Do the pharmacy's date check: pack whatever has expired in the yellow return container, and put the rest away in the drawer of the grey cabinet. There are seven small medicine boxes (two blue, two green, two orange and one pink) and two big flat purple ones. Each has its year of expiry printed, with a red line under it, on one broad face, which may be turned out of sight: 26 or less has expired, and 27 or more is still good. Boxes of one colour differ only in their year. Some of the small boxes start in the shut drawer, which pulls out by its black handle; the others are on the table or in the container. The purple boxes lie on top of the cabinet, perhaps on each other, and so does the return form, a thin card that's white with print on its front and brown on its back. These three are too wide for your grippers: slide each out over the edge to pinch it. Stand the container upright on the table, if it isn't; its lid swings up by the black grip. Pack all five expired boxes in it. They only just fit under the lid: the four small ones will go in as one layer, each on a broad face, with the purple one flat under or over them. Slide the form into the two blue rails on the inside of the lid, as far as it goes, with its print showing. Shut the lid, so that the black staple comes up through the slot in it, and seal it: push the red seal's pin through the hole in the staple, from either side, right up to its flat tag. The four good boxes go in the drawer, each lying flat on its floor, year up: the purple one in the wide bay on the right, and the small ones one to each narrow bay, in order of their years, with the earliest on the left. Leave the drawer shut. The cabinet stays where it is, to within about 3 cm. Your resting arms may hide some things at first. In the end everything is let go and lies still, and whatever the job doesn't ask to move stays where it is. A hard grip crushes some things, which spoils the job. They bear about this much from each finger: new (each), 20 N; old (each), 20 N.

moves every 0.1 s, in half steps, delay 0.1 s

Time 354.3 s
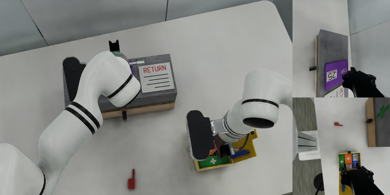C570 R542706290498600500484500599046e595614280 L479691347492582557488443581000e454616258

L500512490
L501504480
L500500476
L496500475
L496502485
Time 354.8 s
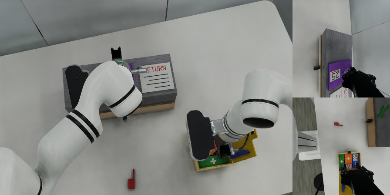C570 R542706290498600500484500599046e595614280 L480693343492582557488443581000e452618257

L496502489
L496500485e486494500
L498500486e486494500
L495500493
L497500493
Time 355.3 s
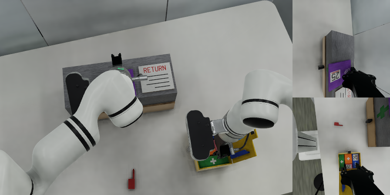C570 R542706290498600500484500599046e595614280 L480693339492582556489443581000e449619256

L498500489
L500500490
L498500489
L497500493
L496500497
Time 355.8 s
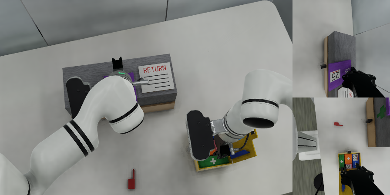C570 R542706290498600500484500599046e595614280 L481693336492582556489443581000e447619256

hold
hold
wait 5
L499476494502500498500
L500452488
L500454467509506497514
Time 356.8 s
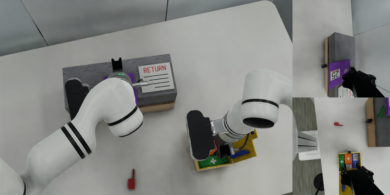C570 R542706290498600500484500599046e595614280 L480688335492582557488442581000e444619255

L503464446515512496507
L495488461508506499505
L492492464514508498500
L503486446523518494500
L495498436525520494505
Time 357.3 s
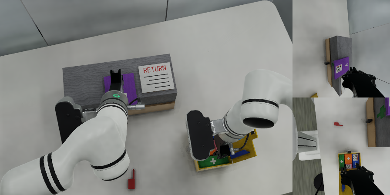C570 R542706290498600500484500599046e595614280 L482682324501573568494432573006e433622249

L491498450530520493505
L491502456530520493505e431524417
L488502463528520493500e438516412
L489500468529522495500
L490500466529522495500
